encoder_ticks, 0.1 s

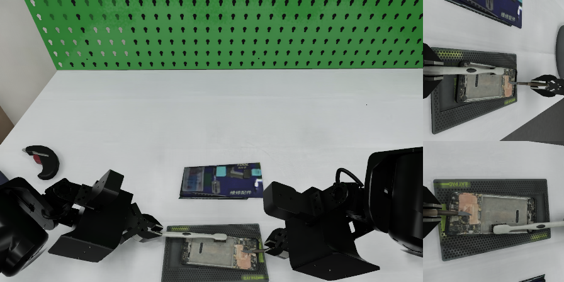R joints -46 -53 80 -117 -28 46 30, 348 -106 54, 5 47 -88, 99 -11 0, 9. L joints -16 44 -40 -80 15 -4 -62, 390 142 43, -4 -80 -59, -100 4 0, 10. Camera 131 26 580, 70 -2 -71, -2 -100 1
1522,1446,2956,712,1729,2576,2395,9,1866,2548,1587,1134,2216,2008,1344,10

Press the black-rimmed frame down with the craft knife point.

1522,1446,2956,712,1729,2576,2395,0,1852,2536,1586,1155,2214,2002,1336,3
